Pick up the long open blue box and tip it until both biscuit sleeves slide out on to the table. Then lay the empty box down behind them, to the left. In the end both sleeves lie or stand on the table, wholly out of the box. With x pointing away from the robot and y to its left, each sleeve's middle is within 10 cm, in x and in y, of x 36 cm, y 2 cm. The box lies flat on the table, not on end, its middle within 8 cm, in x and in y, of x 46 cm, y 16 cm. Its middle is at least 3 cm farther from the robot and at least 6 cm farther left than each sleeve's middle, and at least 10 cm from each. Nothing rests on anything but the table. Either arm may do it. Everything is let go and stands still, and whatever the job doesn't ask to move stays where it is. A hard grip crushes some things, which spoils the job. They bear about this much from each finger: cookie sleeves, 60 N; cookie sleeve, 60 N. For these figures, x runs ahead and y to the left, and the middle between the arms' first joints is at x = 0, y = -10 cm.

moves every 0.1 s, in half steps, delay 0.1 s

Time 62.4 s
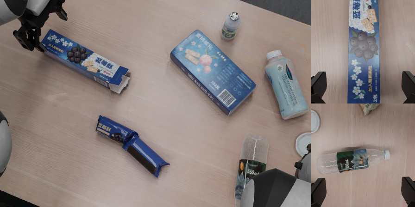C576 R567743270499600498467498406085e529658160 L442785366529594484451500413085e428659277

done
